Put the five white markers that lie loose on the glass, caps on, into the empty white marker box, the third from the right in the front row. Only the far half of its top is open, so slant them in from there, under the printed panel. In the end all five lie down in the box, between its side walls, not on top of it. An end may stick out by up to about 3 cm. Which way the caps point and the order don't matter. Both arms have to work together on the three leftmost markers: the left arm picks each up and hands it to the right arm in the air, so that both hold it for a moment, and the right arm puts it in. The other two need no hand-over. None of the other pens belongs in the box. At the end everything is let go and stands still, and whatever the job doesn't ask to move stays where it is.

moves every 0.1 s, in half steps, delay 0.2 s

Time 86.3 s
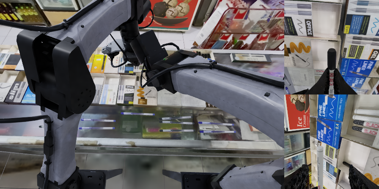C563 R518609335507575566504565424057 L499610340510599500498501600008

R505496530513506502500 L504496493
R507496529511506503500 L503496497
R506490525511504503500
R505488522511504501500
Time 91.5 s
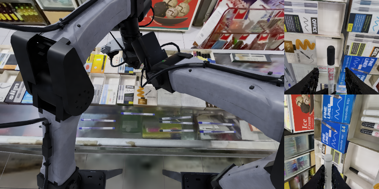C563 R519610339508572569503569428011 L499607337511599499498501600039

R507490515497480484490 L434466489510510497500
R507490515497476482490 L434472483510512497500
R509490516495472478490 L420472470508514498500
R505490515495478483490 L436466482510510497500
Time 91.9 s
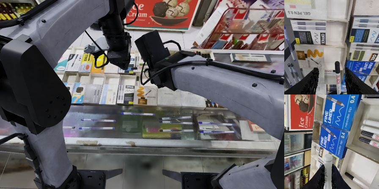C563 R522610340510573568515566427011 L487604333512599499502501600039

R503488516497476482490 L435462485511512496500
R503490516496474480490 L433468479510514497500
R509494516493472477490 L419474468506514498500
R507494515495478483490 L435472478508512500500
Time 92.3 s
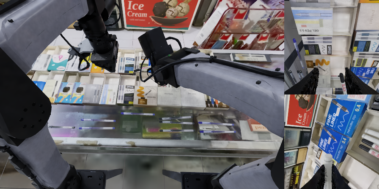C563 R524610341510573567527563427011 L478602330512599499505500600039

R505494515495476483490 L437470478508514500500
R504498513494474481490 L432472471508516500500
R507498517493472477490 L417474463506514500500
R505496515495478483490 L432474469504510501500
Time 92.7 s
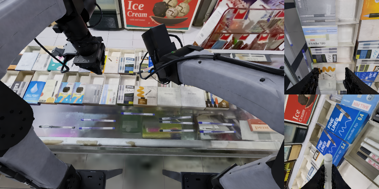C563 R526609342511574566541557429011 L466601326513599500510499599039

R508496519495474476490 L464474480504510501500
R512498519491468471490 L490480482502510501500
R517500522489462466490 L497484482500506500500
R520500523489458464490 L497484482
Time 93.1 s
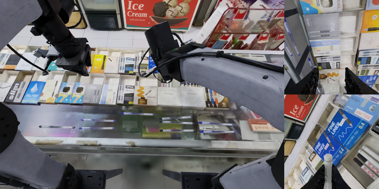C563 R529609343513575565554550432011 L457599324513599501513497599039

R519500521490456461490 L497484482
R517500522490456461490 L499484482
R518498524490456459490 L499488484
R518498524488456460490 L499494490
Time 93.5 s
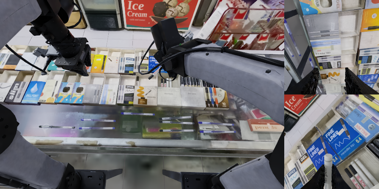C563 R533609345515575564573535441011 L457598324513599502514496599039

R520498523488456460490 L498502494
R520498523488456460490 L499504498
R520500523488456462490 L500504500
R520498523490456461490
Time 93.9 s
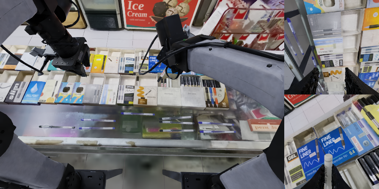C563 R536608348518576563586519452011 L457597322513599501515497599039

R520502523490456461490
R516504526491458463490
R513522529491464469490
R508534533490470476490
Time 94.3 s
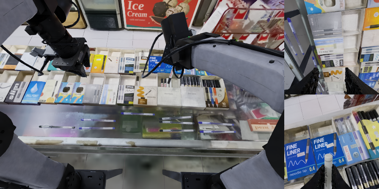C563 R541609349521576561596497471011 L457597322513599501515497599039

R503526530495478485490
R495522533500484494490
R490512535506488500490
R488514535507492504490
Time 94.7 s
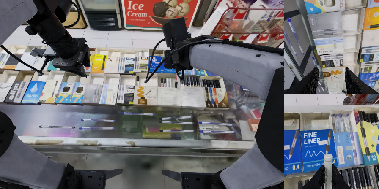C563 R543615349524579557597484482011 L457597322513599501515497599039

R489516533506494505490
R490516530506494505490
R492514530506494505490
R490512530508494506490
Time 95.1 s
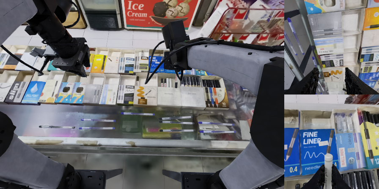C563 R543619351523579556597483484011 L457597322513599501515497599039

R492514528506496506490
R491512526506496506490
R492510523506496505490
R492504521506496505490
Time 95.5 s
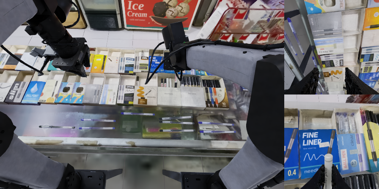C563 R543621352523580556597483485011 L457597322513599501515497599039

R492502521506496505490
R492502521506496505490
R492502521506496505490
R493500519506496505490
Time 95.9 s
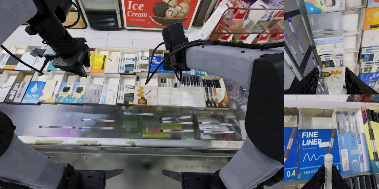C563 R543622352522580556597483485011 L457597322513599501515497599039

R495494516506498505490
R495492512505498503490
R496494507
R497496505
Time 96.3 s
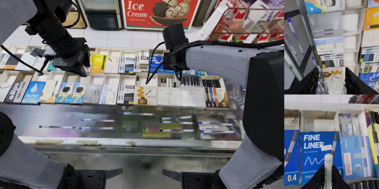C563 R542622354520579557598485486011 L457597322513599501515497599039

R499496502
hold
hold
hold
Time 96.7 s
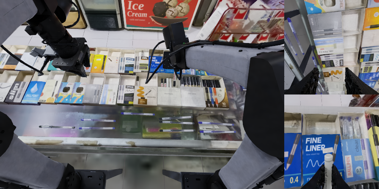C563 R542621355520578559598486486011 L457597322513599501515497599039

hold
R500520473485500500490
R501536449473500502490
R502538445471502502490
R503542434465502502490
R504542430465502502490
R504540430465502502490
